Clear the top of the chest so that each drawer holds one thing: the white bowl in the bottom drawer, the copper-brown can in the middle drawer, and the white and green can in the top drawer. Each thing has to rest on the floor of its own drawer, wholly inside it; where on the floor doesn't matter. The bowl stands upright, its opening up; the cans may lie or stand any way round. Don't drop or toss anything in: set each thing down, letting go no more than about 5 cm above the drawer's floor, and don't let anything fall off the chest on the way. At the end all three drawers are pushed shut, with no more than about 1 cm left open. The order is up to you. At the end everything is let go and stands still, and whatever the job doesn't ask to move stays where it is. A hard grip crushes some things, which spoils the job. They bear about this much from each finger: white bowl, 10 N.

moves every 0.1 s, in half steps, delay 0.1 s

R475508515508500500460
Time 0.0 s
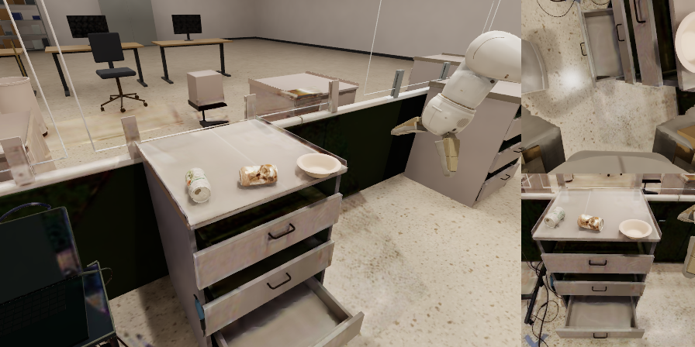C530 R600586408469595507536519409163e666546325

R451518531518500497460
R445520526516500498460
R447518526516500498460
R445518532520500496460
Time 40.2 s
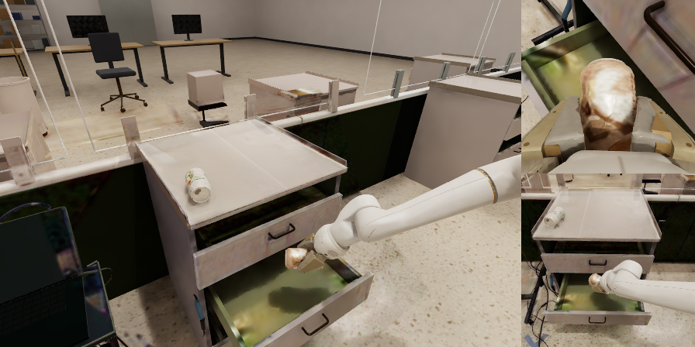C530 R533676407439577518491517402060e650573370

R502556501
R497554505
R494564514
R494578516498502499490
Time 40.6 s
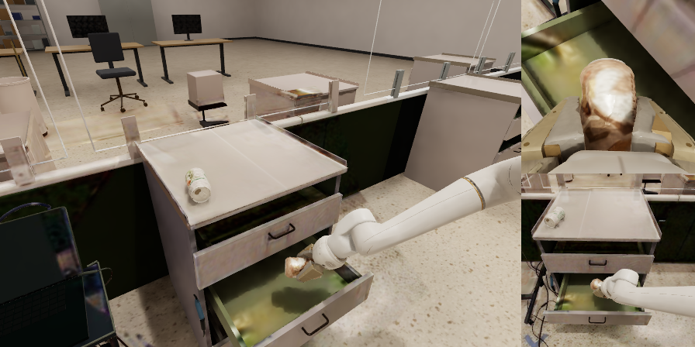C530 R533688408440577520490517402060e647579376

R495554512
R492552515
R486560525
R486574525
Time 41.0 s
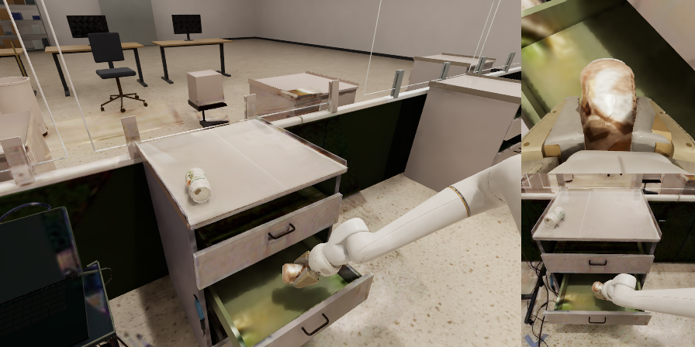C530 R531699412440577520489517402060e644587383

R490552515
R490550515
R484560525
R484574525
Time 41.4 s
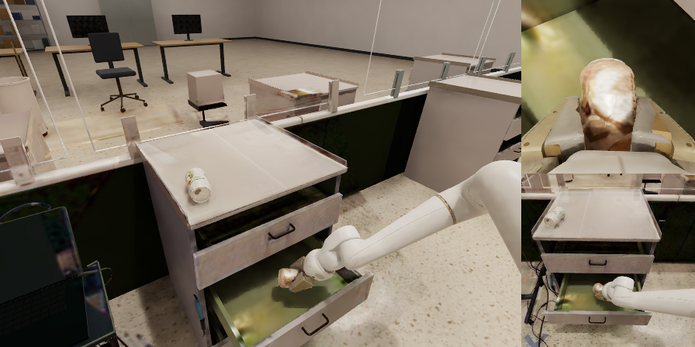C530 R528709416440577520489517402060e640596389

R487564520
R488554516
R490548515
R491548513
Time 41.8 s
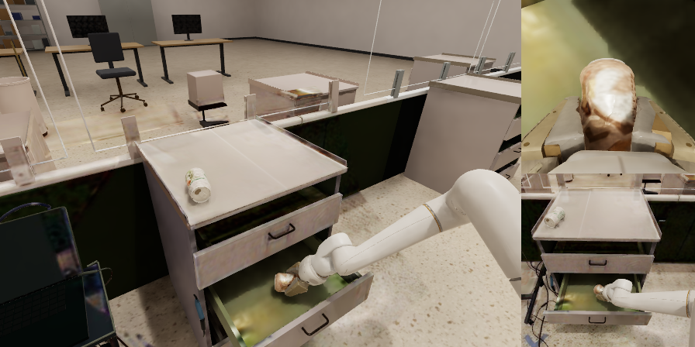C530 R526720420440577520489516402060e635605394

R496530507500500500529
R499514502500500500529
R501504502500500500519
hold
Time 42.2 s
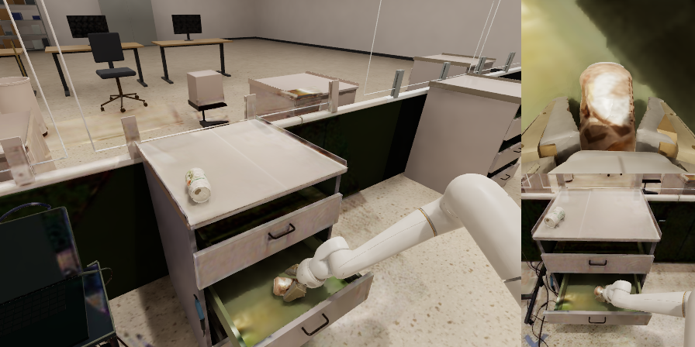C530 R525725421440577520489516402085e634609396

hold
hold
hold
R515482496
R532460489
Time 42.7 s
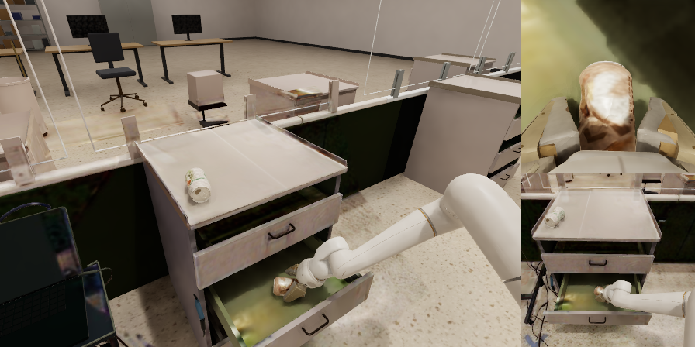C530 R525725421440578520489516402087e635608395

R545440489
R548432486
R556422484
R562414482e566430446
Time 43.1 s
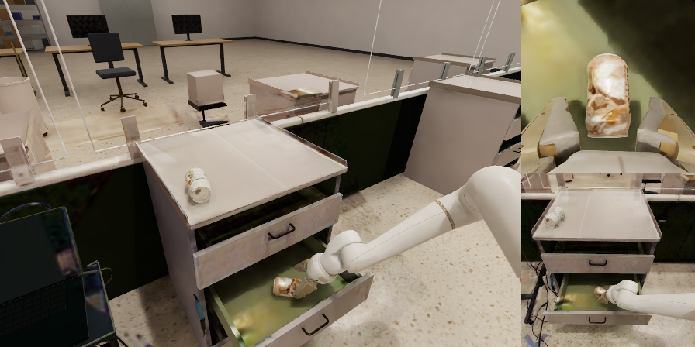C530 R534715418440578519489516402087e643598390

R558418485e563434443
R554426487
R531454491
R510480499
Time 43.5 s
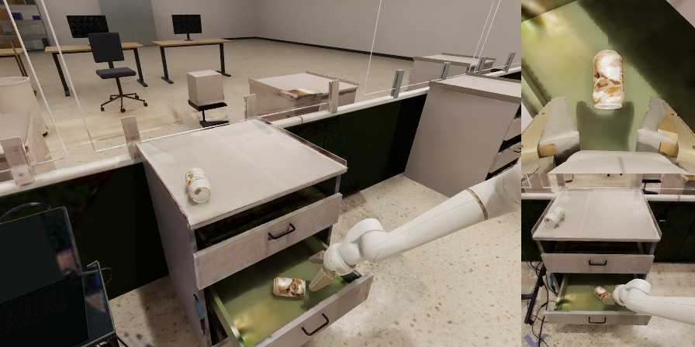C530 R545700415440578520489516402087e653586380

R499498496
R499498496
R499498496
R499498496
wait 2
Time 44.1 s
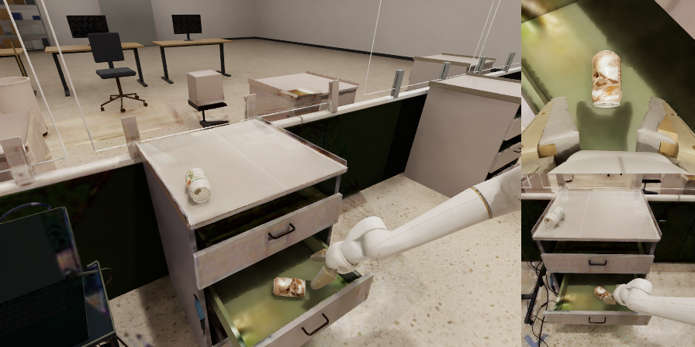C530 R546699415440578520489516402087e654584378

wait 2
R519500478507496496460
R539498455514494490460
R543498454514494490460
R541496455516492491478
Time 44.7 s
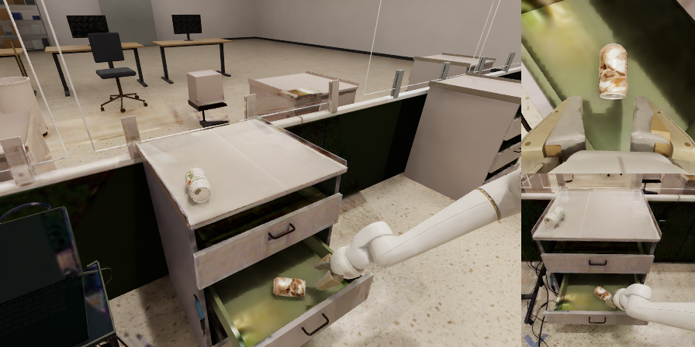C530 R551699409442579523493523403048e657582376

R546498449518492489491
R549498446517494487500
R532498466510496493500
R532500466512494492500
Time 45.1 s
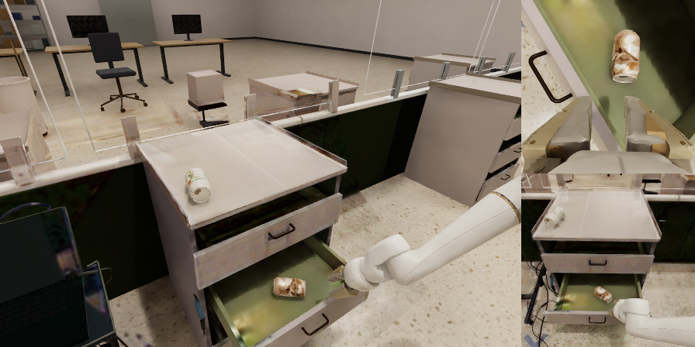C530 R559699399447580529500534406033e662579370

R541502455518494489500
R547502447518492489500
R530500466510494493500
R520526482514494490500
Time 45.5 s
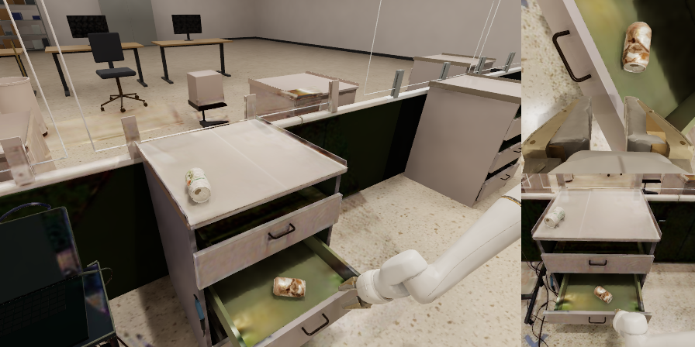C530 R567699390451580535507543410033e664578366

R518552484523492487500e485554550
R512558476516490489500e482558555
R501562483510492491500
R498568499516492489500
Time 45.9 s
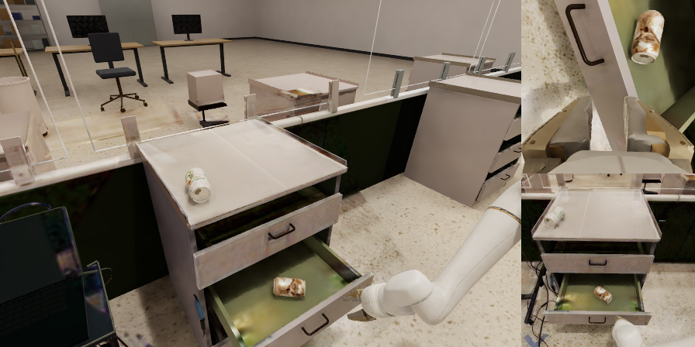C530 R570707388455578543515554417033e662585373

R497582497515492487500
R498558494508494491500
R494546500504496493500
R493546519510496491500
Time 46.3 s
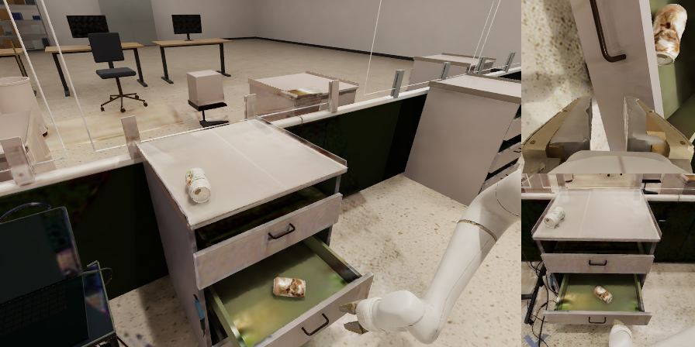C530 R570719388458577549523561424033e653597385

R485534521505496495500
R485518521
R484504530e499508504
R482502530e497508505
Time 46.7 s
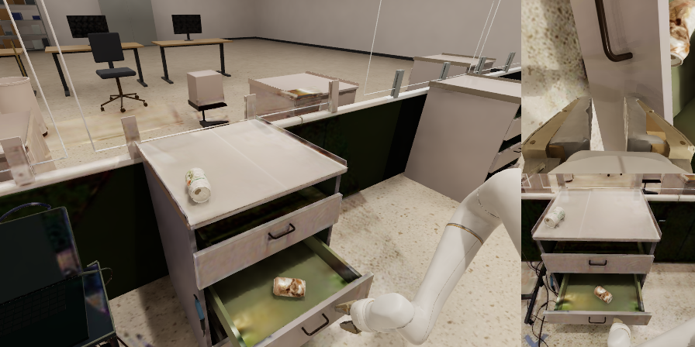C530 R567724392460577550526562426033e648602389

R476502540
R471500552
R468500557
R468500557
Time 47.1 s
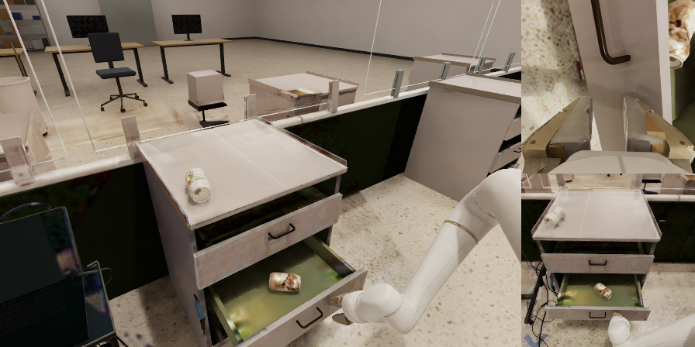C530 R562724400459577550527562426032e647602390

R468500557
R468500557
R468500557
R468500557
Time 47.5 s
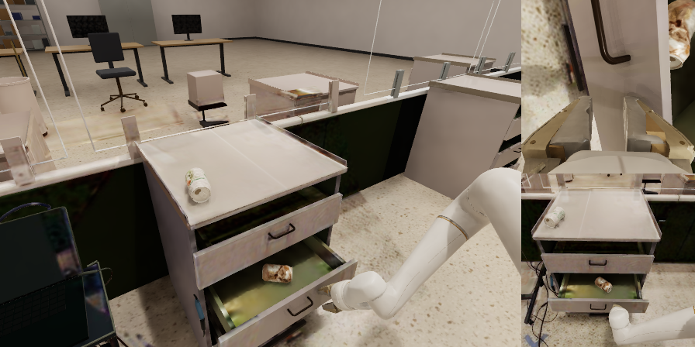C530 R556724410459577549527562426032e643602391

R468500555
R468500555
R468500557
R470500554
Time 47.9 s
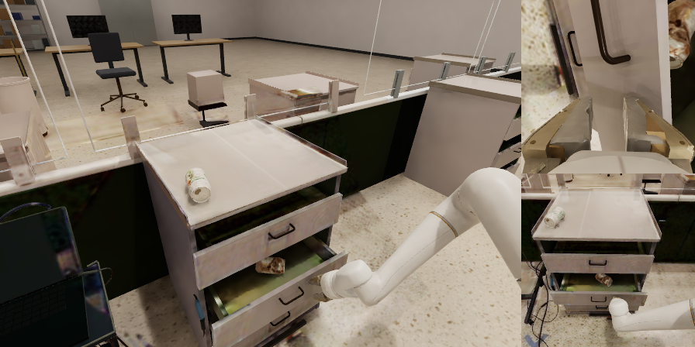C530 R549724420459577550526562426032e639602392

R481500537e491512507
R485500529e493512506
R485504527
R484502530
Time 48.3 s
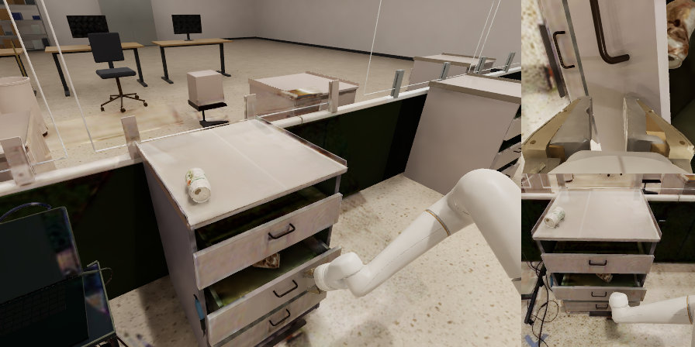C530 R545724427460577550526562426032e636604394

R487502527
R490502522
R493502519
R494502516
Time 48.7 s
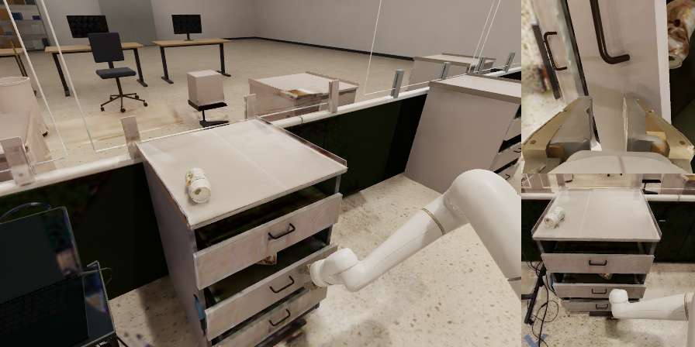C530 R542724431459577550526562426032e634604394

R494502514
R494502514
R494502514
R494502514
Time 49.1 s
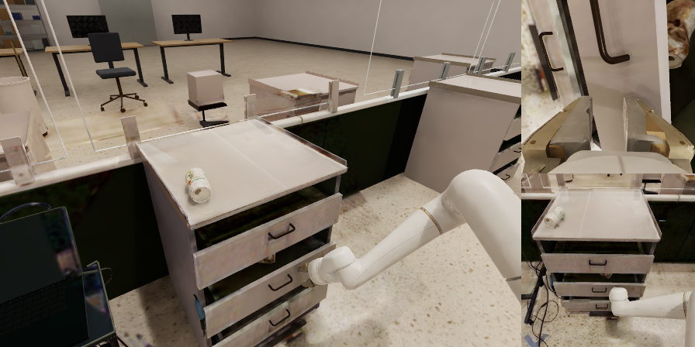C530 R541724433460577550526562426032e633604395

R497502511
R500502506
R500502506
R500502506
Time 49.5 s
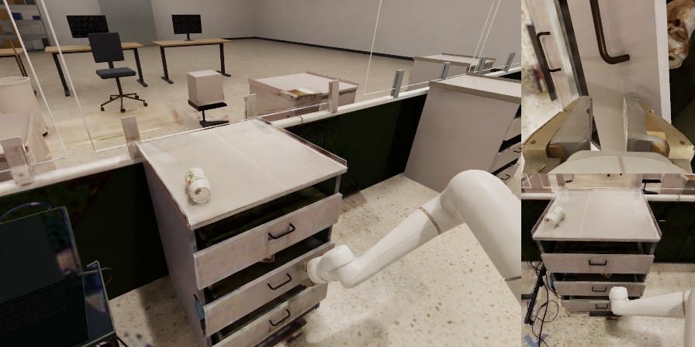C530 R541724434460577550526562426032e633604394

R502502506
R501502504
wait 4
R513474473504500499500
R526448447508500498500
R511418430510496499500
R497404430510494499500
R484394436510496499500
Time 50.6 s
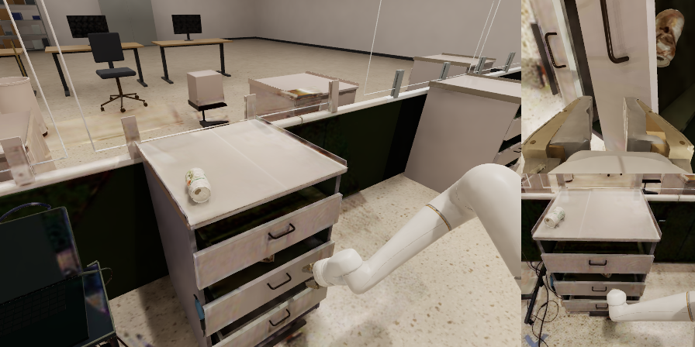C530 R544713425461574554527566430032e636596390

R480390443512496499500
R472386452512494499500
R468384461510494497500
R466382470512496497500
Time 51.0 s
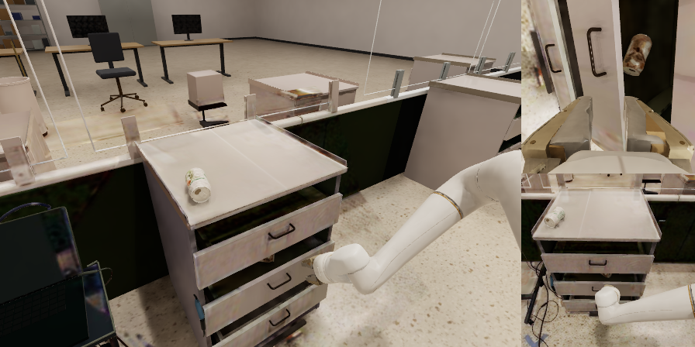C530 R540692415461571558530570435032e636583381

R464380475512496499500
R462380476510496499500
R464378477512496499500
R459388489512496499500
